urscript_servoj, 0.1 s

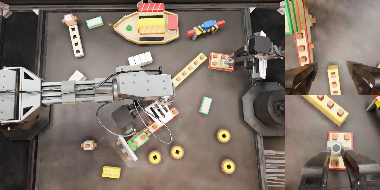R joints -80 -25 66 54 48 -115, 173 -311 75, 9 64 -76, 100 -9 4, 16. L joints 2 32 -24 -4 94 149, 13 1 121, -11 15 -98, 82 57 0, 51. Camera -29 15 697, 13 0 -99, -1 -100 0
servoj([-1.3974, -0.4350, 1.1601, 0.9491, 0.8319, -2.0074]) # right
rq_move(187) # right
servoj([0.0412, 0.5522, -0.4199, -0.0612, 1.6321, 2.6019]) # left
rq_move(33) # left

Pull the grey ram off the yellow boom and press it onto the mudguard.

servoj([-1.3986, -0.4261, 1.1683, 0.9654, 0.8188, -2.0230]) # right
rq_move(255) # right
rq_move(29) # left
